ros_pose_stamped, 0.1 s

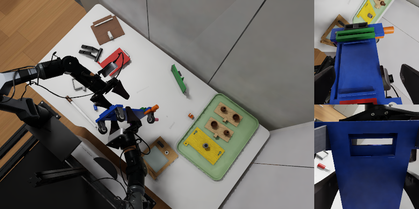R 234 -28 277, 53 84 -15, 69 -32 65, 91. L 268 12 295, 8 -87 -49, 62 -34 70, 99. Camera 204 -239 1191, 16 14 -98, 64 -77 0
right_pose: {position: {x: 0.2343, y: -0.0282, z: 0.2767}, orientation: {x: -0.494, y: -0.574, z: -0.646, w: 0.096}}
right_gripper: {position: 0.0909}
left_pose: {position: {x: 0.2681, y: 0.0120, z: 0.2947}, orientation: {x: 0.808, y: 0.307, z: -0.132, w: 0.485}}
left_gripper: {position: 0.0987}

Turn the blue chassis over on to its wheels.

right_pose: {position: {x: 0.2245, y: -0.0274, z: 0.3073}, orientation: {x: -0.447, y: -0.565, z: -0.687, w: 0.097}}
right_gripper: {position: 0.0500}
left_pose: {position: {x: 0.2630, y: -0.0017, z: 0.2885}, orientation: {x: 0.801, y: 0.310, z: -0.153, w: 0.489}}
left_gripper: {position: 0.0994}
